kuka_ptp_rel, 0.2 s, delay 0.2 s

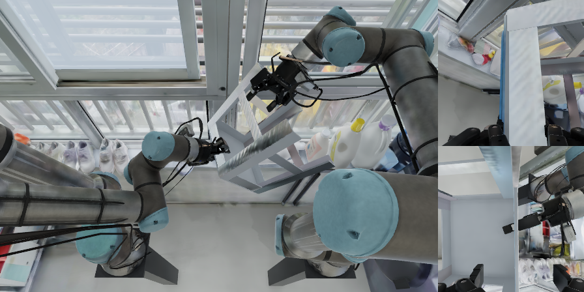R joints 84 -98 100 -71 -55 -21, 375 -102 1323, -22 60 -77, -6 78 63, 87. L joints 18 -105 150 -175 -80 91, 297 8 1153, 36 -56 -75, 22 -73 65, 44. Camera -154 15 1919, 53 1 -85, 0 -100 0

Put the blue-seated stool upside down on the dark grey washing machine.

R: PTP_REL {A1 0.77, A2 -0.11, A3 1.44, A4 -1.86, A5 0.27, A6 0.89}
R: GRIP(65.6)
L: GRIP(10.6)
